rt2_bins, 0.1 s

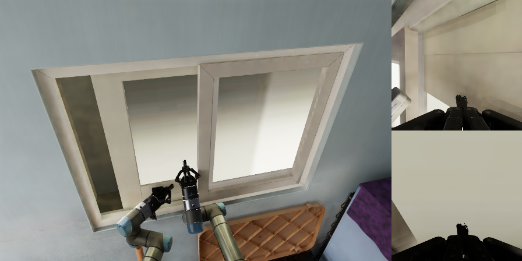R 782 -148 895, 74 0 67, 0 100 0, 1. L 785 -73 743, 62 -78 0, 78 62 0, 0. Camera -128 26 1750, 79 -20 -58, -24 -97 0

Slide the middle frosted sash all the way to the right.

0 129 129 128 128 128 128 255 129 129 128 128 128 128 255
